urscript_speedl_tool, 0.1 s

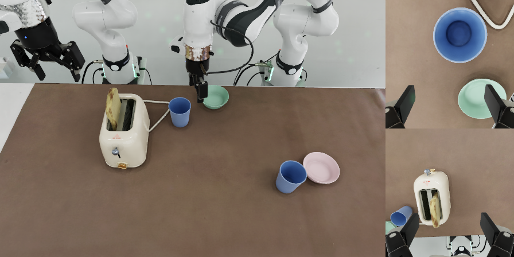R -323 498 510, 3 100 -4, -100 3 9, 87. L 20 729 679, -1 100 -7, -29 6 96, 88. Camera 884, 1 81 59, 100 -1 0

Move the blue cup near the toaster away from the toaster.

speedl(in_tool([0.000, 0.000, 0.000, 0.00, 0.00, 0.00]), a=5) # right
rq_move(0) # right
speedl(in_tool([0.055, 0.058, 0.008, 0.00, 0.03, 0.19]), a=5) # left
rq_move(0) # left
